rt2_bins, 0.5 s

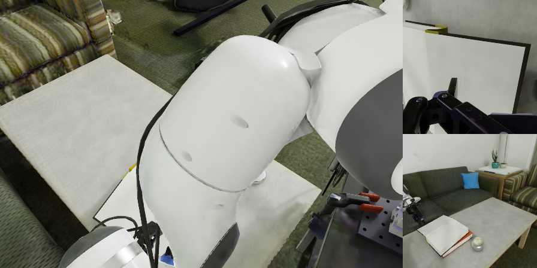R 484 295 82, 6 -66 -75, 0 75 -66, 89. Camera 254 452 771, 35 -57 -75, -85 -53 0

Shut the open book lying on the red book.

0 128 116 130 128 129 128 0
